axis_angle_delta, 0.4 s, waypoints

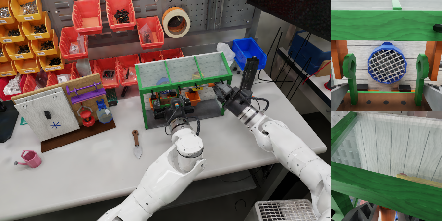R 673 -212 176, 75 60 28, 32 4 -95, 17. L 640 -34 151, 98 12 -14, 12 -99 1, 77. Camera -8 10 774, 69 -3 -73, -8 -100 -3

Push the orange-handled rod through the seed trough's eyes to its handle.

right position: -0.1 0.1 -0.2; rotation: -0.22 -0.63 -0.75 0.1; gripper: 0.0
left position: 0.4 0.1 -0.2; rotation: 0.97 0.23 0.04 0.6; gripper: 3.6
